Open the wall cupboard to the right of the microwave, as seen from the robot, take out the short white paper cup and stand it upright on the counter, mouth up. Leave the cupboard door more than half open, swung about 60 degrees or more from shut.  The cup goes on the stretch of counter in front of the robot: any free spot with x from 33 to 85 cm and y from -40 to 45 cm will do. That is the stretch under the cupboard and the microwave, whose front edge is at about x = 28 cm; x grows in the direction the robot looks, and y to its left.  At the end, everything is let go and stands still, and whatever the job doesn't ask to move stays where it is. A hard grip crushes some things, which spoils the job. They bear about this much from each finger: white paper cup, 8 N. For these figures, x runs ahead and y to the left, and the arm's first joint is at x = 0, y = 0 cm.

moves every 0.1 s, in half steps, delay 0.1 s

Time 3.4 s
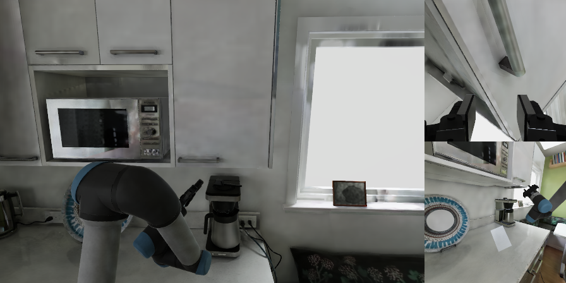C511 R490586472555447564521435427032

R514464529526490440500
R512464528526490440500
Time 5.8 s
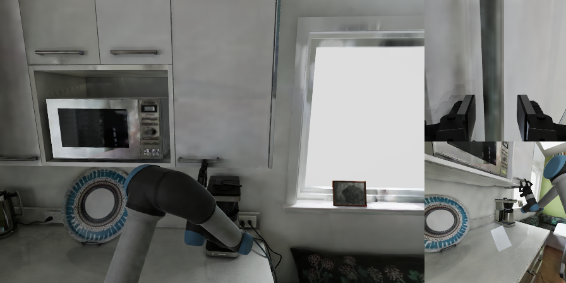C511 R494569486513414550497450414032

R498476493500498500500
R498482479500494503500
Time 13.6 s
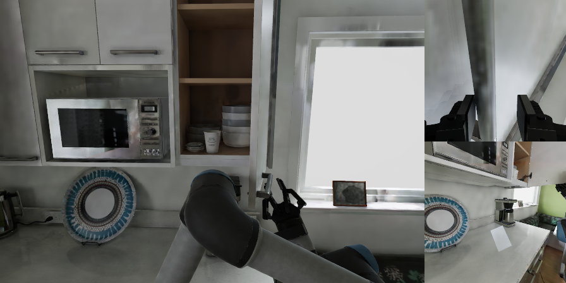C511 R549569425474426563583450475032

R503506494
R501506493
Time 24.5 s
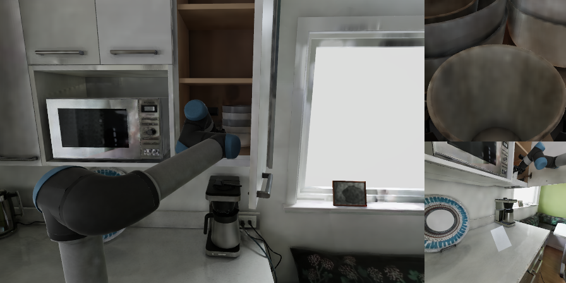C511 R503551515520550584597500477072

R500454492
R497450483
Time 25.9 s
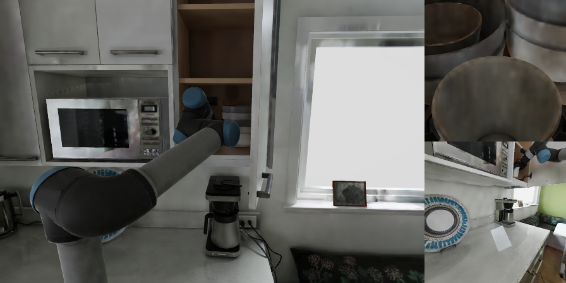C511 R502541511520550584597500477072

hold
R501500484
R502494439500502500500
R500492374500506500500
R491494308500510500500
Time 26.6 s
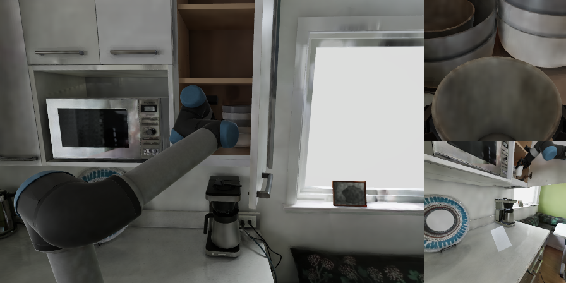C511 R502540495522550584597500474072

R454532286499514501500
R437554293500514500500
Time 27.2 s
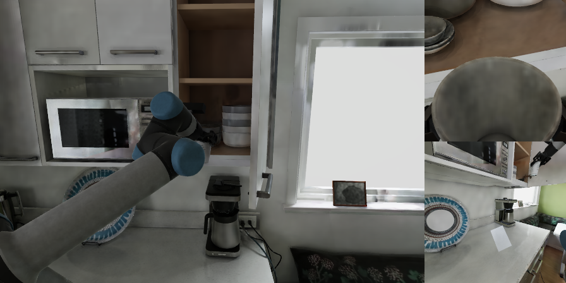C511 R490549457530550581594500465072

R473538453
R487522476
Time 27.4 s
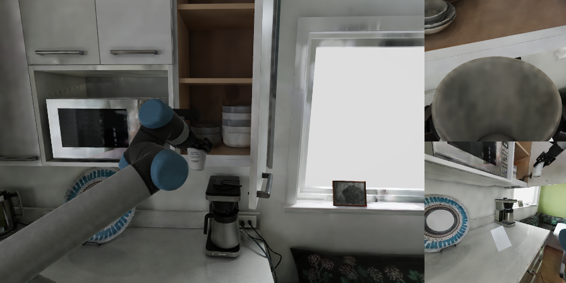C511 R488551453531550581593500464072

R494512489
R498508496
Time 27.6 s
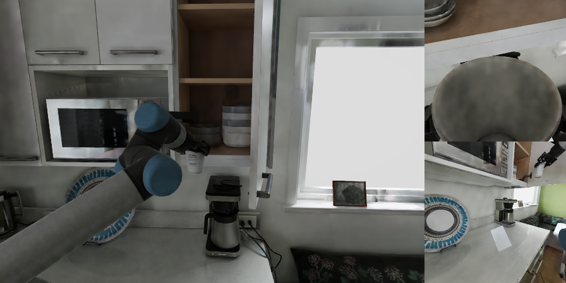C511 R488552452532550581593500464072

R499506499
R500504500
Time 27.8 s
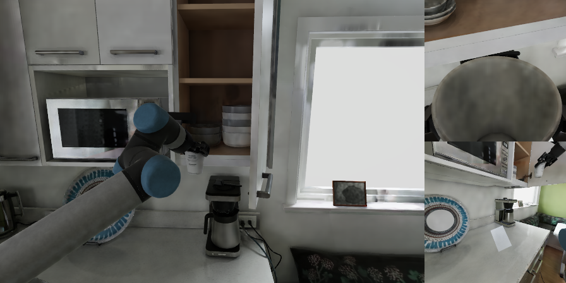C511 R488552452532550581593500464072

hold
hold
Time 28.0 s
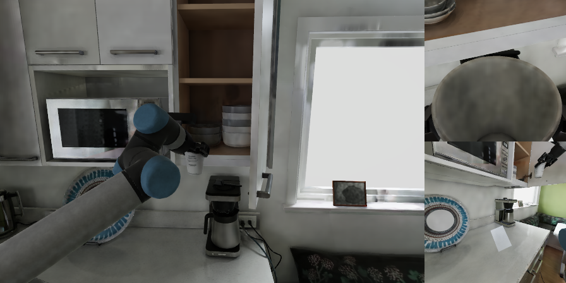C511 R488553452532550581593500464072

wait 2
R504502504
R513508510
R526518519
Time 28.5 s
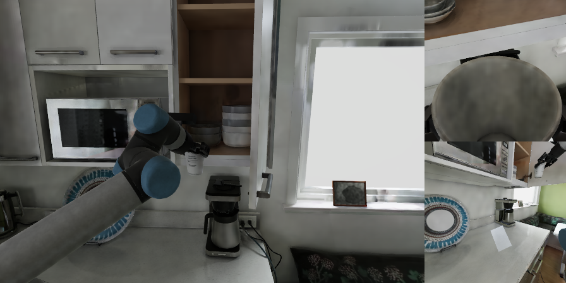C511 R488553452532550581593500464072

R543532533
R561548546
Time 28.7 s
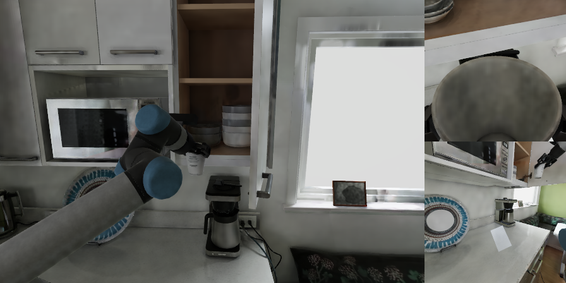C511 R490555454532550581593500464072

R575564560499502501500
R589584572
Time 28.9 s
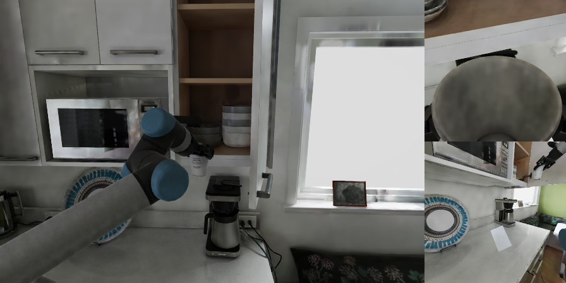C511 R493557456532550581593500464072

R596602582497504500500
R600624592
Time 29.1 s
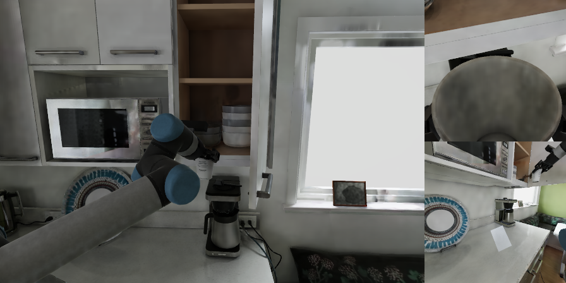C511 R499562461532551580593500463072

R601644597
R594662602497504500500
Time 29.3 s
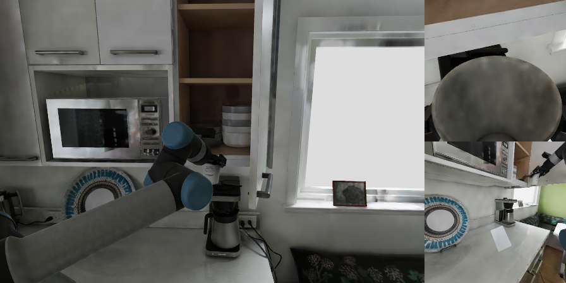C511 R505569466533551580593500462072

R585682602499506501500
R574698600
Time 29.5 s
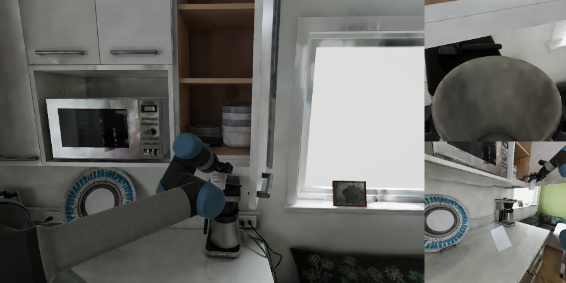C511 R511579472533551579592500461072

R560712594500506500500
R544722588
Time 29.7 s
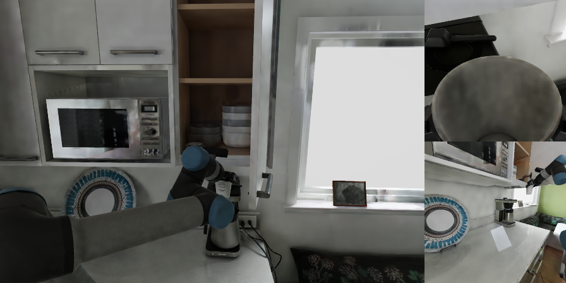C511 R516591478534552578592500460072

R525730578499506499500
R505734565
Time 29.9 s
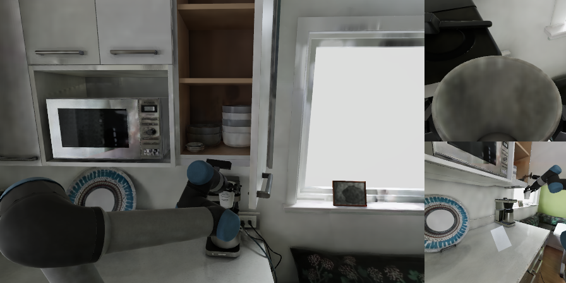C511 R519608485535552578591500459072

R487734551500506500500
R470730535500506500500
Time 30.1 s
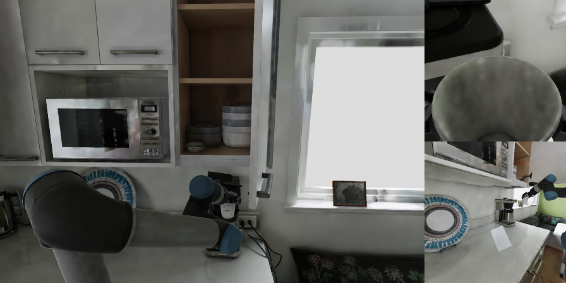C511 R519619488536552577591499458072

R455724518500506500500
R443712502501506499500
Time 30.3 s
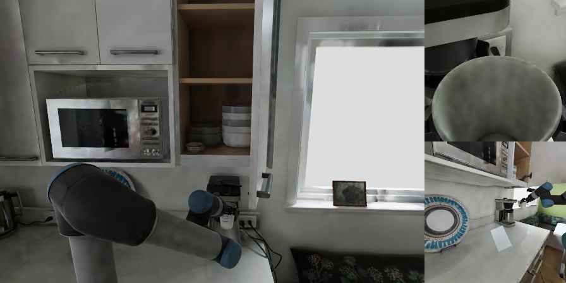C511 R517633490537552577590499457072

R432700488501506499500
R426684474501506499500
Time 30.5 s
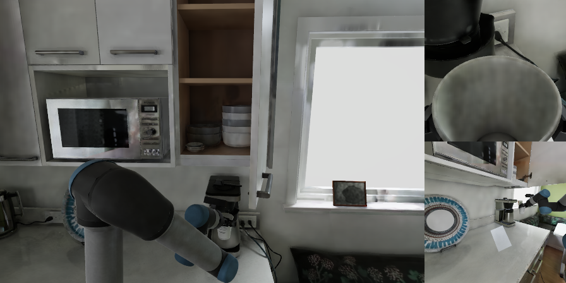C511 R514646490538552577590499456072

R420666463503506500500
R418646453
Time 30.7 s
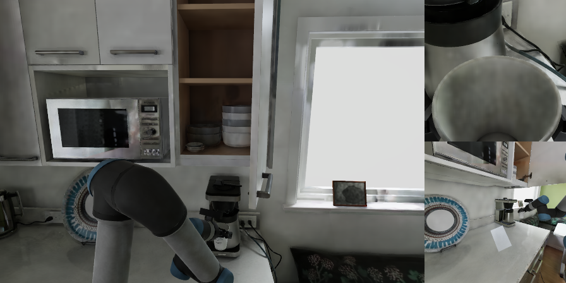C511 R510657488539551576589499455072

R418628447503506500500
R420610444
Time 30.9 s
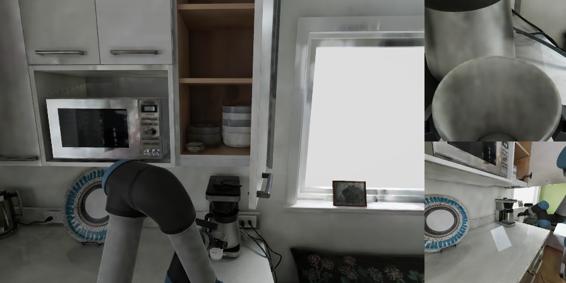C511 R505665486540551576589500454072

R426592444
R433576445
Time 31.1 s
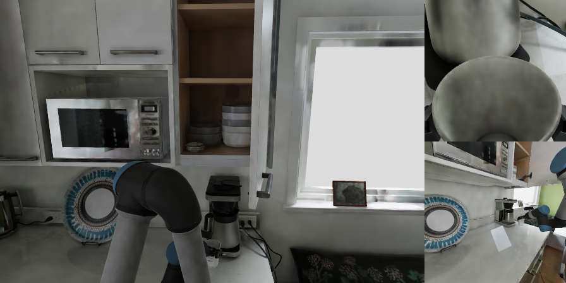C511 R500672482541551576588500453072

R440560449501504499500
R451548456
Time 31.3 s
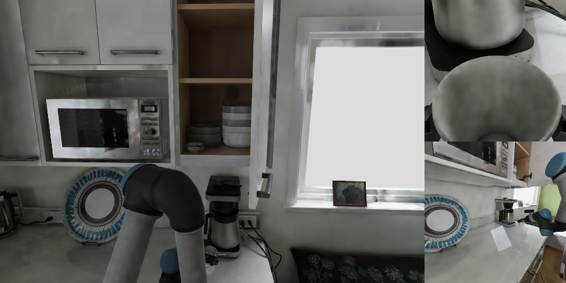C511 R496676479541551576588500452072

R461536463
R471524473
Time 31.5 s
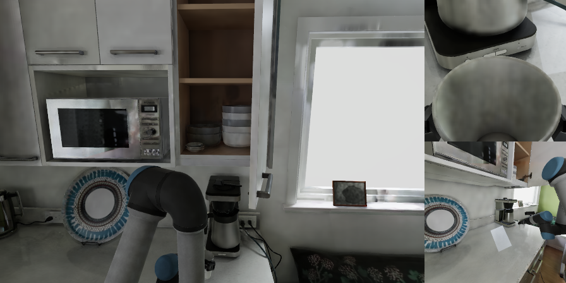C511 R493679476542550575587499451072

R481514482
R490508490
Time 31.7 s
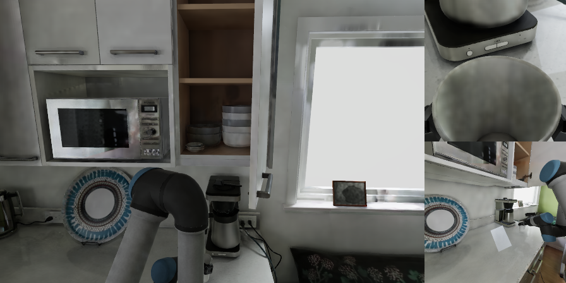C511 R492680475543550575587499451072

R494504495
R497502497
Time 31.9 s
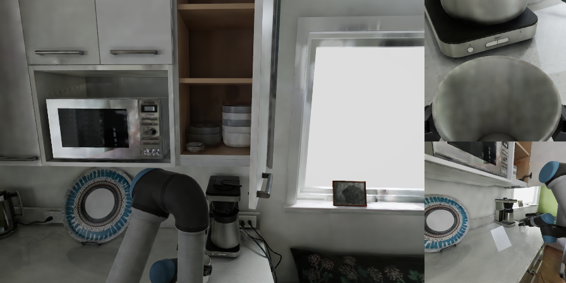C511 R491681474543550575587499451072

hold
hold
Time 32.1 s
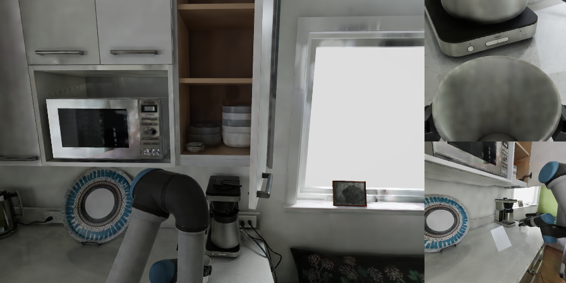C511 R491681474543550575587499451072

hold
hold
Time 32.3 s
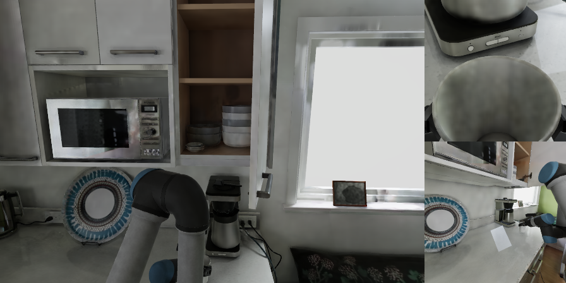C511 R491681474543550575587499451072

R500506503
R501512501
R501516501
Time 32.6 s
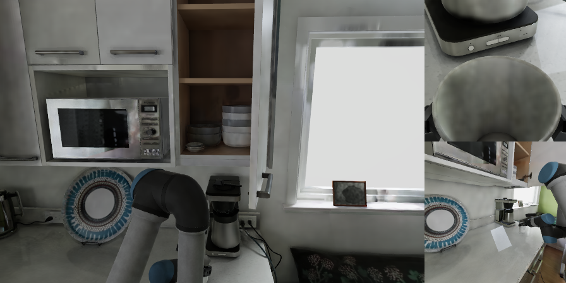C511 R491681474543550575587499451072

R501518501
R501518501
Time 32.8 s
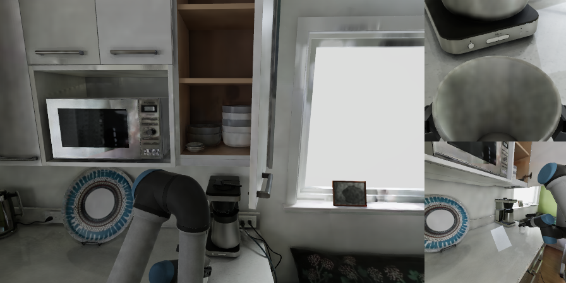C511 R491682474542550575587499451072

R501518501
R501516501
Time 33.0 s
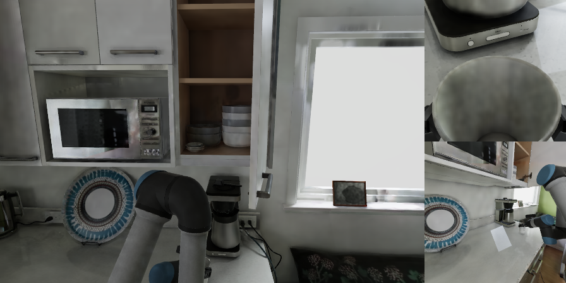C511 R491684474542550575587499451072

R501514501
R501514501
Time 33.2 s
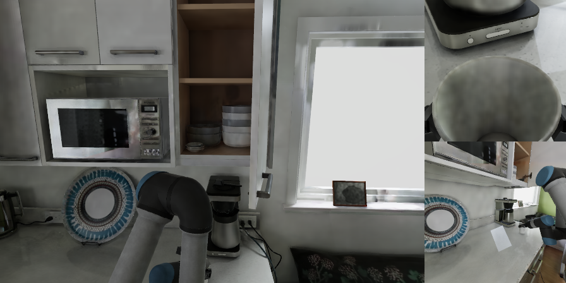C511 R491685474542550575587499451072

R501512501
R501510501
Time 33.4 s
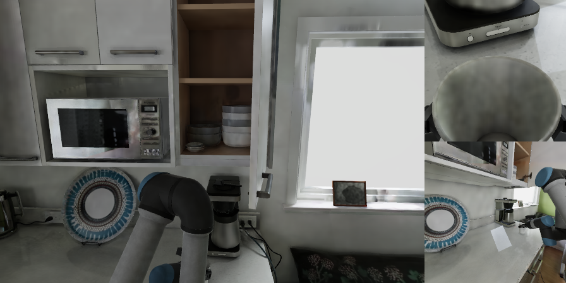C511 R491686474542550575587499451072

R503510503
R503508503
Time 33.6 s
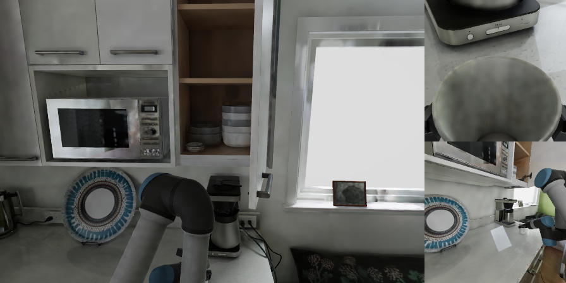C511 R491686474542550575587499451072

R503508503
R503508503
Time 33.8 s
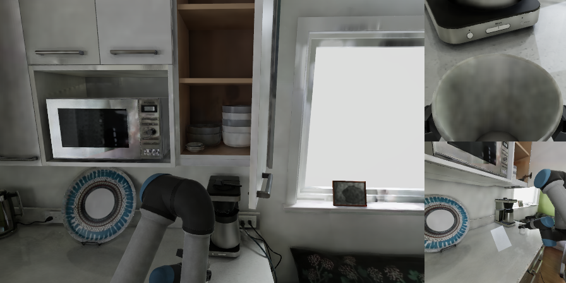C511 R491687474542550575587499451072

R501508501
R501506501
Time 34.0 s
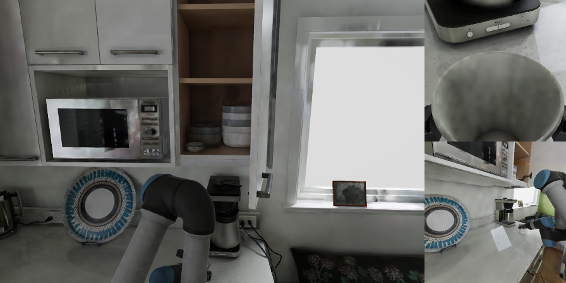C511 R491687474542550575587499451072

R501506501
R501506501
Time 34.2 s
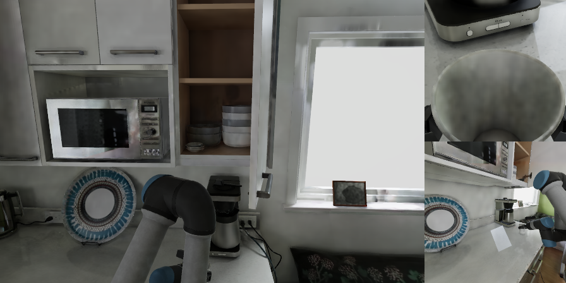C511 R491688474542550575587499451072

R503508503
R503508503
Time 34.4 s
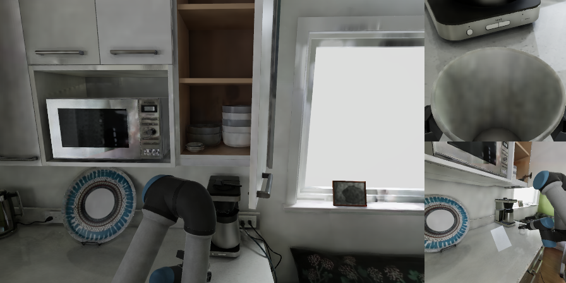C511 R491688474542550575587499451072

R503506503
R503504503
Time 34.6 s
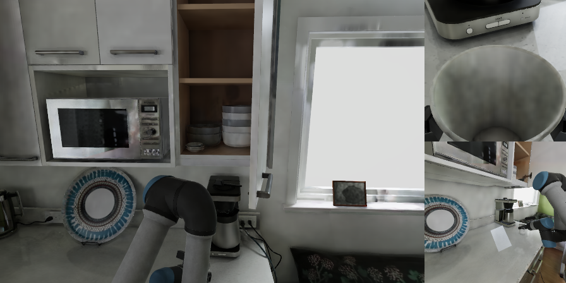C511 R491689474542550575587499451072

hold
hold
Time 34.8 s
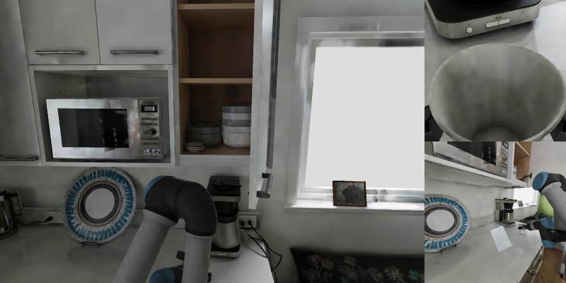C511 R491689474542550575587499451072

hold
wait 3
R500500500500500500513
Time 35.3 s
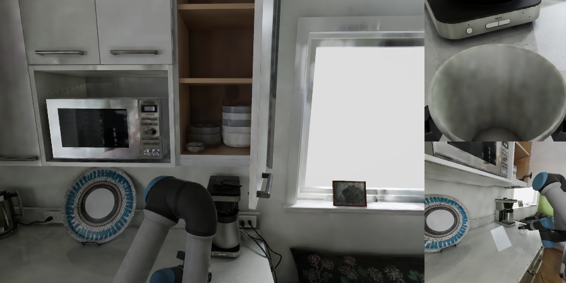C511 R491689474543550575587499451072

R499500499500500500513
R499500499500500500513
